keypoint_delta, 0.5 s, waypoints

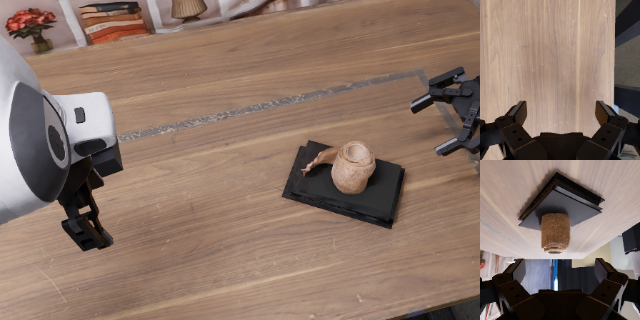R 309 745 595, -84 50 -23, 27 1 -96, 85. L -185 658 385, 20 98 6, 27 1 -96, 85. Camera 888, 0 81 58, 100 0 0

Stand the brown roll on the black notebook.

R500503501499501502503499493 L500500500502500495499499504
